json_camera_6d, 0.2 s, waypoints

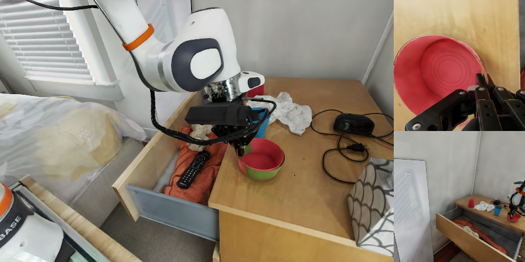R 119 55 542, 30 83 47, -81 -4 58, 5. Camera 423, -9 -80 -59
{"arm": {"position": [0.119, 0.055, 0.542], "rotation": [-0.502, 0.556, -0.662, -0.812, -0.039, 0.582], "gripper": 0.005}}

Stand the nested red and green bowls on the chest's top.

{"arm": {"position": [0.120, 0.064, 0.549], "rotation": [-0.503, 0.557, -0.661, -0.811, -0.041, 0.583], "gripper": 0.000}}
